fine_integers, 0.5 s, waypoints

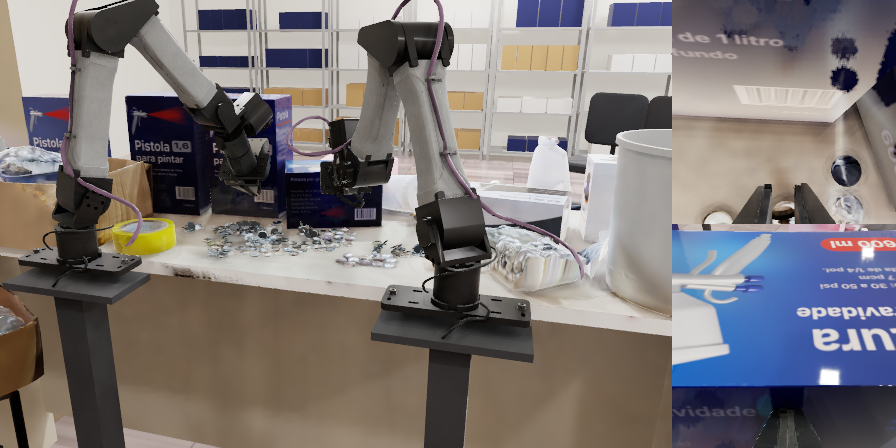R 417 -32 113, 90 33 -29, 35 -94 1, 0. L 402 167 80, 63 2 -78, 8 -100 4, 8. Camera -741 -349 392, 92 26 -30, 27 -96 0
41733,-3242,11336,-23297,-4228,-17403,0,40181,16713,8021,29512,1403,10483,806

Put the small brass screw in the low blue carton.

42495,-2828,14180,-22057,-3529,-18214,0,36542,18168,11663,30610,1674,8386,270
